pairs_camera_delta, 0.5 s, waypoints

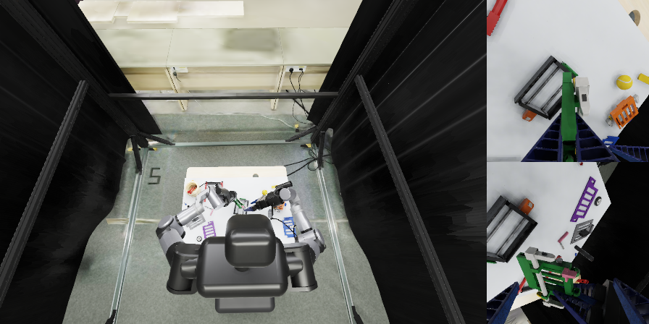R 35 288 1245, -76 43 49, -43 23 -87, 103. L -60 250 1300, 32 17 93, 72 -68 -12, 13. Camera 1440, 1 -42 -91

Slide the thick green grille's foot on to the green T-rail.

R: position x=-1 y=+3 z=+4 rotation rx=+5.1 ry=-1.9 rz=-9.8 grip=-35 | L: position x=-25 y=-16 z=+41 rotation rx=-11.7 ry=-7.2 rz=-15.2 grip=-13
